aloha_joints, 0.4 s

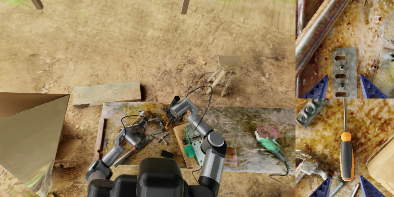R joints -78 -40 65 -63 -79 75 -21, 488 -147 100, 13 5 -99, -48 -87 -11, 44. L joints -27 21 -29 -100 23 80 83, 399 73 12, 35 -23 -91, -55 -83 0, 49. Camera 73 20 1327, 43 1 -91, 4 -100 1
[-0.477, 0.362, -0.502, -1.741, 0.404, 1.403, 1.441, 0.47, -1.354, -0.704, 1.135, -1.105, -1.387, 1.318, -0.374, 0.42]

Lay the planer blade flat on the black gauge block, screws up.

[-0.477, 0.361, -0.502, -1.740, 0.403, 1.402, 1.441, 0.00, -1.354, -0.704, 1.135, -1.105, -1.387, 1.318, -0.374, 0.43]
